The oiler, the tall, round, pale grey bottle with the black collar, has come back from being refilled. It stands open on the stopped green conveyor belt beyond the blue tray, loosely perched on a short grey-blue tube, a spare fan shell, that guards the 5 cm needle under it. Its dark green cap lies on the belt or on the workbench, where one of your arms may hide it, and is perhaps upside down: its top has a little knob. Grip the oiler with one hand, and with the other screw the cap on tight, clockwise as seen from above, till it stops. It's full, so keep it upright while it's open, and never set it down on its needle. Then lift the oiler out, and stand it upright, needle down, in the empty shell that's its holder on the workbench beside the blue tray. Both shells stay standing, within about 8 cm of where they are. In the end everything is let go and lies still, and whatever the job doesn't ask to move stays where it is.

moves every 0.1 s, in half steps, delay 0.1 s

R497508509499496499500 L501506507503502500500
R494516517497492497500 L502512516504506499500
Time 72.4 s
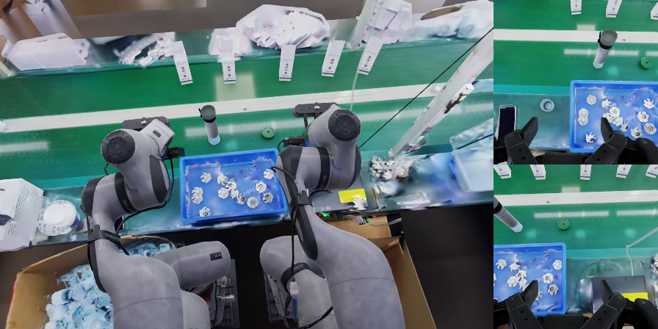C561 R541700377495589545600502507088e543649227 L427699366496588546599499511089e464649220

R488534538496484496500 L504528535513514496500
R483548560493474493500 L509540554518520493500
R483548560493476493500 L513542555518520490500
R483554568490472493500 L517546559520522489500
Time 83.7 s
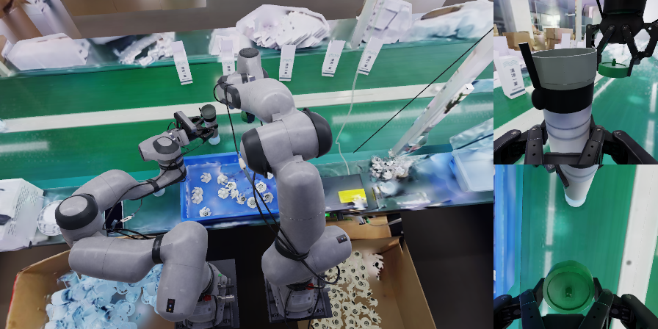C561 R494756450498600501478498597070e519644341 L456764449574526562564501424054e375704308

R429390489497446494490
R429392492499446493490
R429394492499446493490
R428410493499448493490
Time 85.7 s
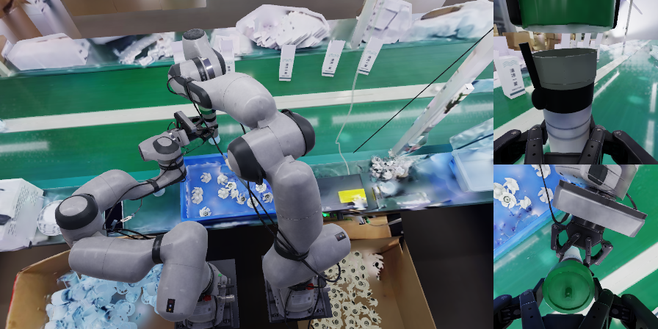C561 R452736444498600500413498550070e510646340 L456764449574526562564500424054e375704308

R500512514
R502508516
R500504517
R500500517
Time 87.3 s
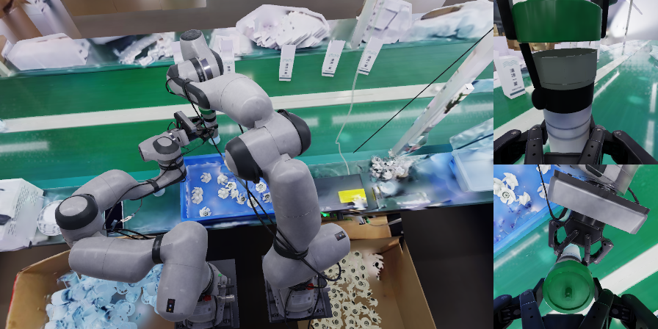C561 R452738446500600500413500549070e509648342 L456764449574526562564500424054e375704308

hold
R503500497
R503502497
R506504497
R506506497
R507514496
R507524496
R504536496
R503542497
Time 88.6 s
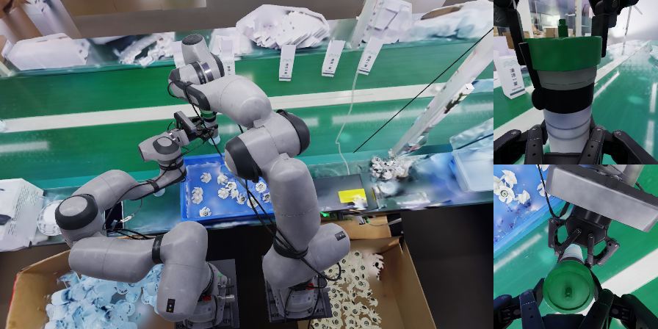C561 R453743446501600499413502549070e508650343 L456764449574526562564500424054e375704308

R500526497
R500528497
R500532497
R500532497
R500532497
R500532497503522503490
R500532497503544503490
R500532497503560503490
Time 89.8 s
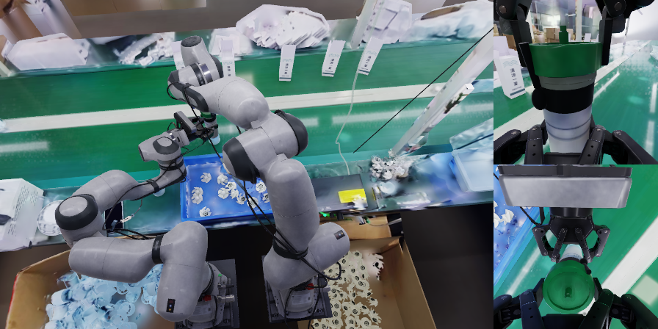C561 R453744446502600500442502581070e507650342 L456764449574526562565500424054e375704308

R499530499501574504490
R497524500501574504490
R496520501503574506490
R496520501503574506490
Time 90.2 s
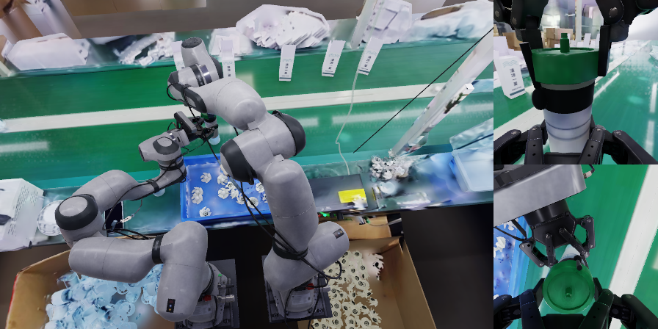C561 R453745445502600499472502596070e506650342 L456764449574526562565500424054e375704308

R496520501503574506490
R496520501503574506490
R496520504503574506490
R496520504501574504490
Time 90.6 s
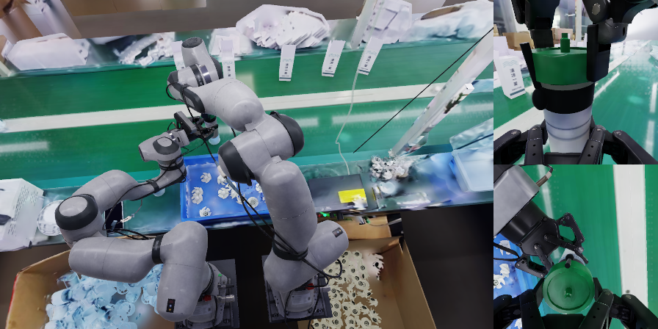C561 R453745445502600499509501600070e504650341 L456764449574526562565500424054e375704308

R496520504503574503490
R497520506503574503490
R497520506503572503490
R497520506503574503490
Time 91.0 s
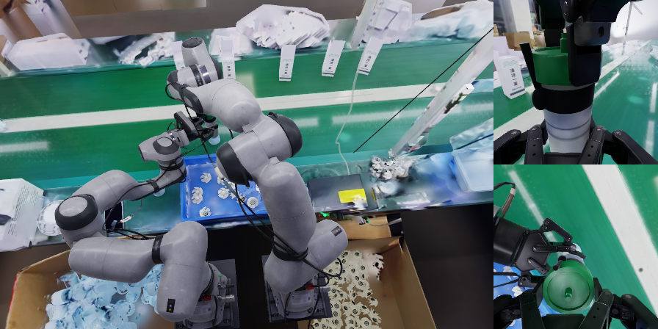C561 R453745445502600499545500589070e503650340 L456764449574526562565500424054e375704308

R497520506503574503490
R499520507503576503490
R499520507503576503490
R499520507503578503490
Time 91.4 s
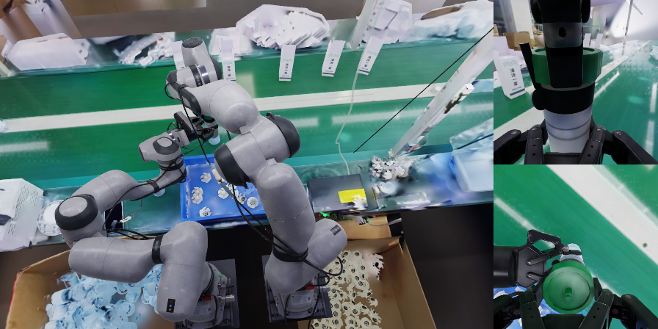C561 R453745445502600499574499568070e502650340 L456764449574526562565500424054e375704308

R499520507503578503490
R500520508503556503490
R500520508503534503490
R499520507501518504490
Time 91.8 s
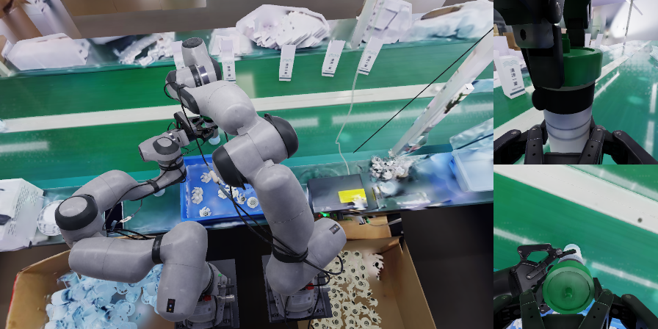C561 R452745445502600499592499540070e501650339 L456764449574526562565500424054e375704308

R500500500500500500490
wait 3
R500500500500508500490
R500500500500516500490
R500500500500524500490
R500500500500530500490
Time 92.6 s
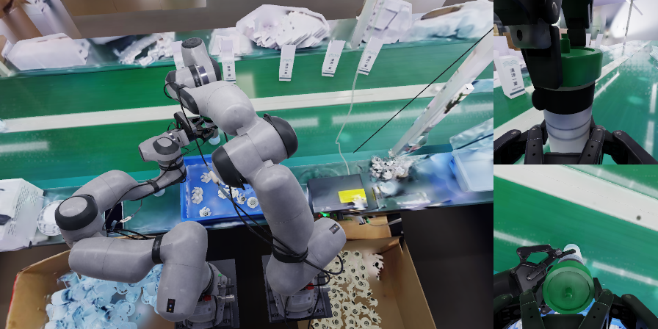C561 R452745445502600499592498538070e500650339 L456764449574526562565500424054e375704308

R500500500500500500490
R500500500500500500490 L496500504
L496500504
L496500504
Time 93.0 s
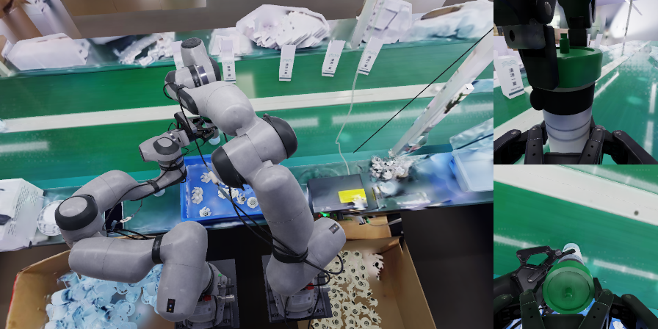C561 R453745444503600499594498534070e500650339 L456764448574526562564500424054e375704308

R500496500500498500519 L496500504
R500490500500498500519 L496500504
R500490500500452500519 L496500504
R500492500500404500513 L496500504
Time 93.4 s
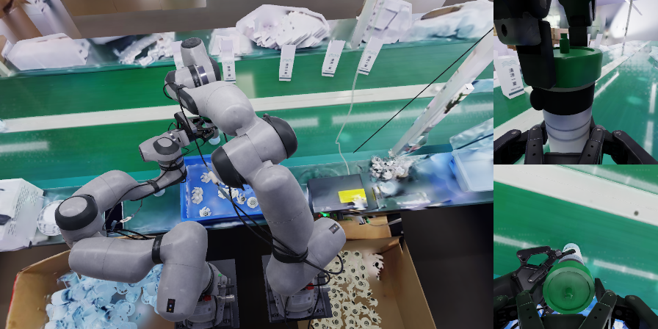C561 R453745445503600500592497538085e500650339 L456764448574526562564500424054e375704308

R500496497499368501500 L496500504
R500498494497352503500 L496500504
R503496497499346504500 L496500504
R503494497499342504500 L496500504
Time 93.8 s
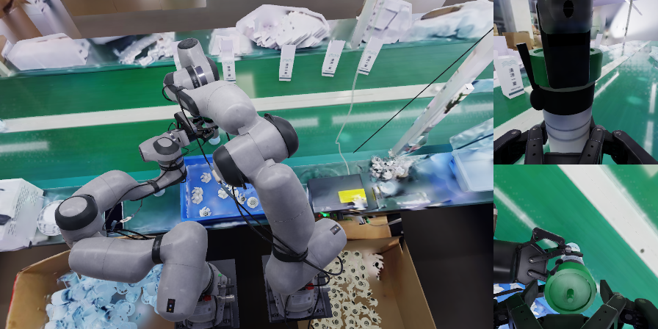C561 R452745445505600500555497583088e501650340 L456764448574526562564500424054e375704308

R504494496500388506500 L496500504
R503496491500432506500 L496500504
R504496490500466506500 L496500504
R503498489501482504500 L496500504
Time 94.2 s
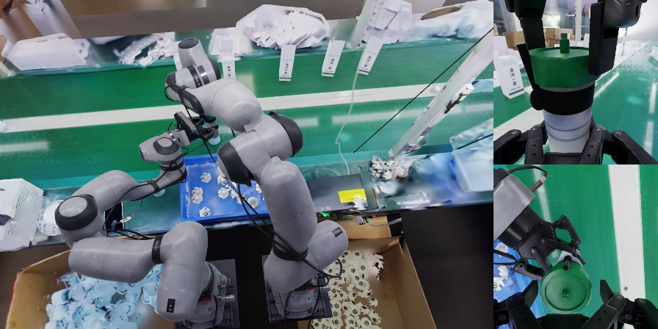C561 R452744446504600501504499600088e504650341 L456764448574526562564500424054e375704308

R503498489501490504460 L496500504
R504498490501492504460 L496500504
R507500487501494504460 L496500504
R508502489500498503460 L497500503
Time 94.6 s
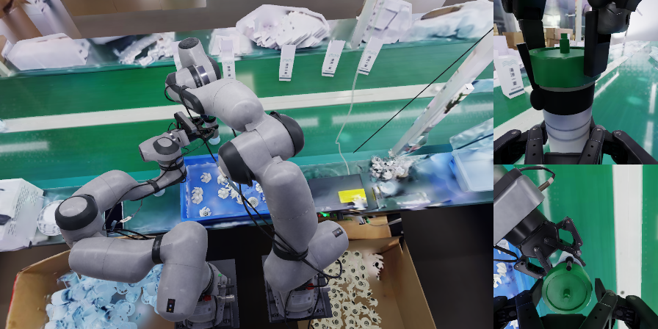C561 R451744445503600502500498600073e505649341 L456764449574526562564499424054e375704308

R510506493500500500460 L496500501
R508506494499500499460 L496500501
R507506496499498499460 L494500503
R507506496 L494500503
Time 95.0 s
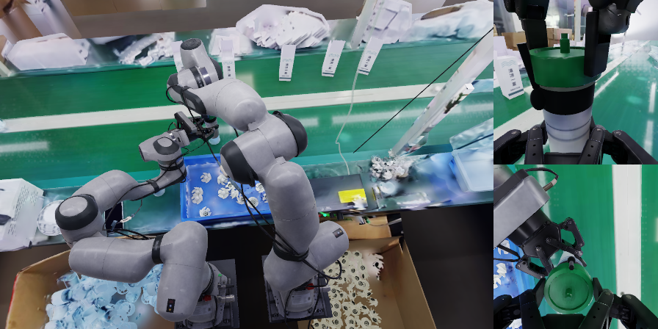C561 R452744445501600503500497600070e506648340 L457764448574526562564500423054e375704308

R507506496 L494500503
R507506496 L494500503
R506506497 L494500503
R504512496 L494500503
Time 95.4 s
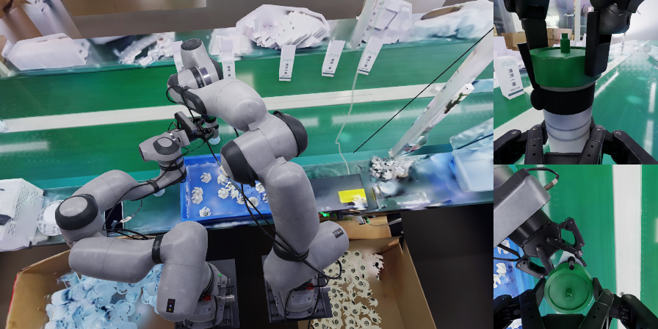C561 R452744445501600503499497600070e506647339 L457764448574526562564501423054e375704308

R506518497 L494500503
R506518497 L494500503
R506516497 L494500503
R506516497 L494500503
R506516497 L494500503
R506516497 L494500503
R506516497 L494500503
R506516497 L494500503
R506516497 L494500503
R506516497 L494500503
R506516497497508497490 L494500503
R506518497497516497490 L494500503
R504516496497524497490 L494500503
R504516496497532497490 L494500503
R504518496497538497490 L494500503
R500500500500500500490 L493500504
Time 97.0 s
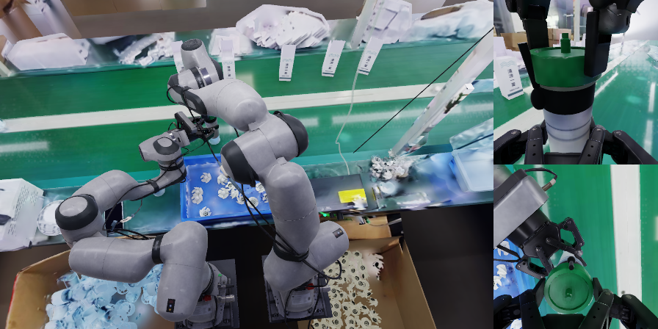C561 R452744445501600503505497600070e507647339 L457764448575526561563501423054e375704308

R500500500500500500490 L493500504
L492500506
L492500506
L492500506
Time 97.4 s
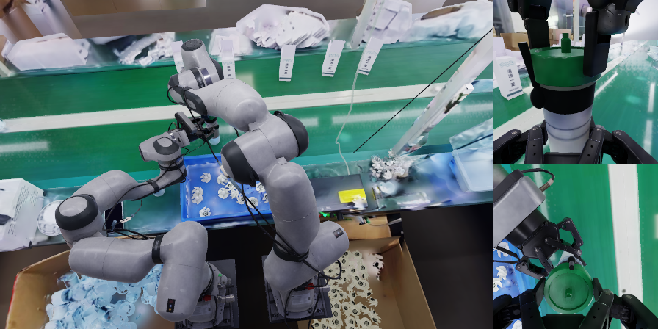C561 R452744445501600504504496600070e507647339 L457764448575526561563501423053e375704308

R500500500500500500519 L492500506
R500500500500500500519 L492500506
R500500500500500500519 L492500506
R499498501500502500513 L493500504
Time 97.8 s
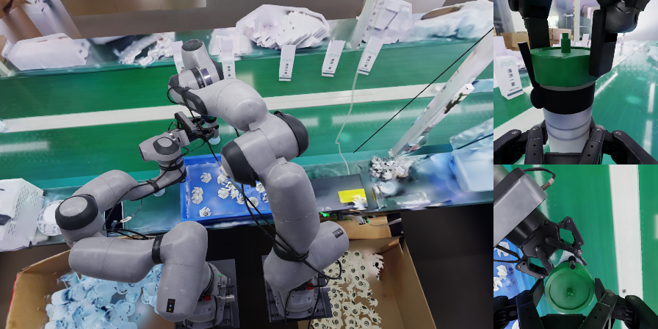C561 R453744444501600503504497600085e507647339 L457764448575526561564500423053e375704308

R496480504 L493500504
R496466504 L494500503
R499440499 L494490503
R501418493 L494482503501500501490e500474503
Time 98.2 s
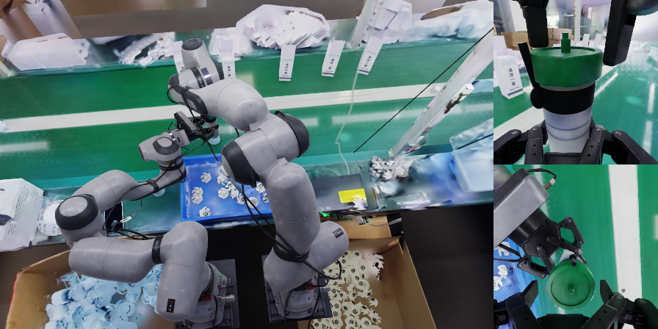C561 R453741444500600504504496600089e507645338 L457764448574526561564499423053e375704308

R503424491 L494480503e501472504
R508408483 L499454501
R514398474 L504428499
R520386463 L514394494
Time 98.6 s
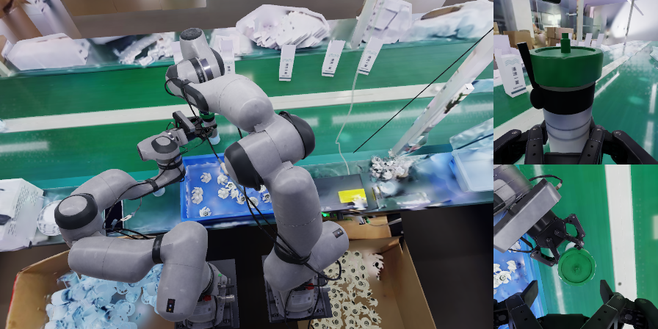C561 R454730442500600504504496600089e510641334 L454763449573527562565499424053e375702308

R524376453 L521370490
R524382450 L527366481
R524394450 L527376473
R517426460 L524404467
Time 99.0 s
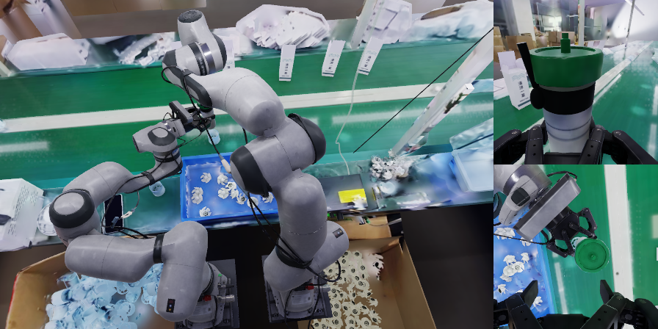C561 R457712436500600504504496600089e513636328 L454749453573526563565501424053e375694308

R511452469 L521428465
R504480482 L521452465499506499490
R499496490 L520466466500506497490
R496504496 L520472469500506494490
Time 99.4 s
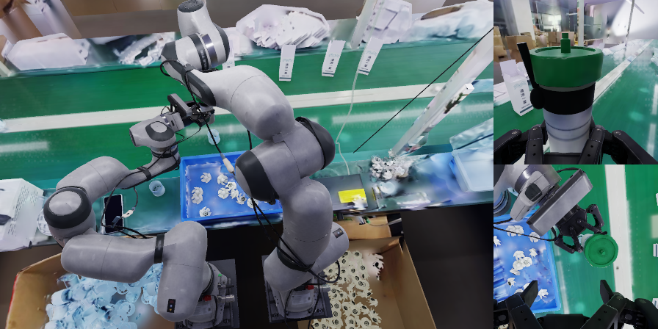C561 R460703432500600505504496600089e516632323 L454741452573528563565502424053e376687307

R496504499 L521472470500504494490
R496502501 L520472472500504494490
R496500501 L520472472500504494490
R496500504 L517474474501504496490
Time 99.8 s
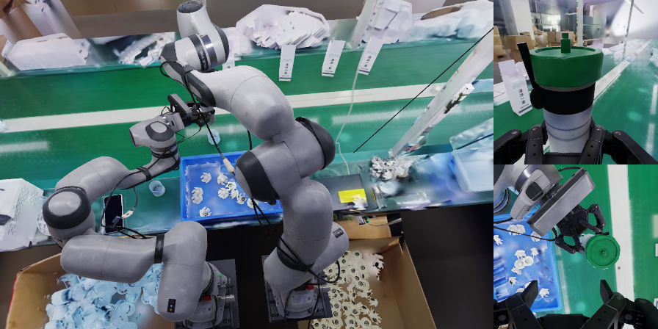C561 R460703431500600504504496600089e516632323 L455741451573527562565501424053e376686307

R496500504 L510482482
R497500506 L504490490
R497500506
R497500506
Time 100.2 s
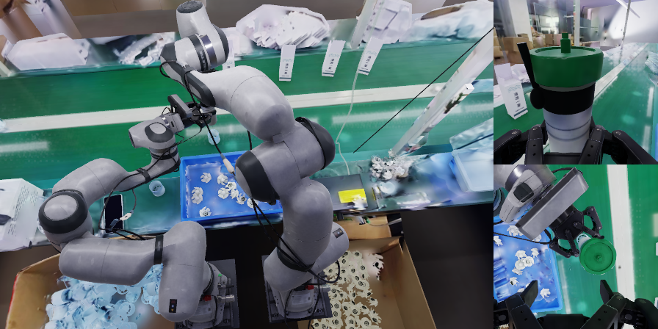C561 R460704431501600504505496600089e516632323 L457738448574526561564500423053e376685304

R497500506 L500502506
R497498506 L500502506
R497498506 L500502506
L500502506
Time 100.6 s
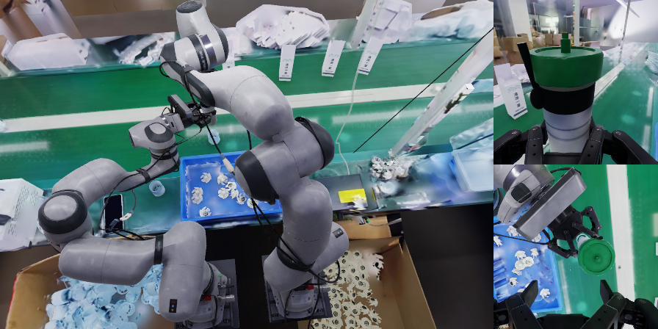C561 R459704431501600504505496600089e516632323 L457738448574526561563501423053e376685304

L500502506
L500502506
L500502506
L500502506
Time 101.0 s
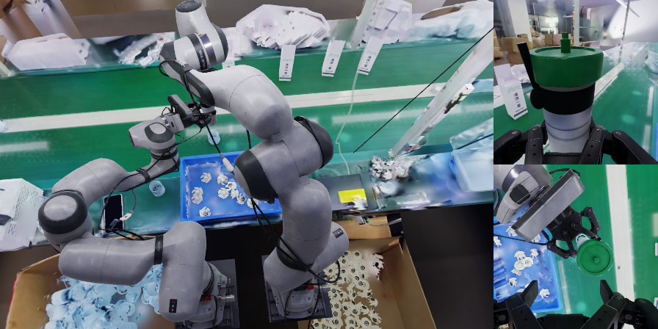C561 R459703432501600504505496600089e516633324 L457738448574526561563501423053e376685304

L500502506
L500502506
L500502506
L500502503
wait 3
R501500499500502500500 L491502492
R501500499500506500500 L483502483499498499490
